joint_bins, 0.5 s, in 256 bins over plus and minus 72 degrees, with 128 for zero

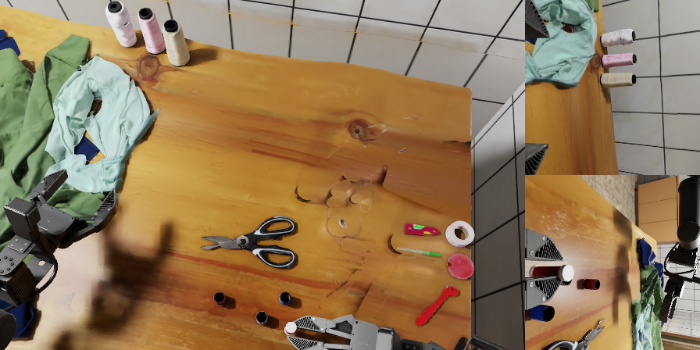R joints -37 -83 91 -117 -36 -28 25, 242 -102 65, 9 94 -34, 100 -9 1, 19. L joints 30 47 15 -124 44 15 0, 480 336 124, 94 -24 -26, -25 -97 -3, 108. Camera 150 -49 949, 41 5 -91, 12 -99 0

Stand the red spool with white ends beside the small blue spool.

130 134 130 136 130 124 126 15 128 128 128 128 128 128 128 255
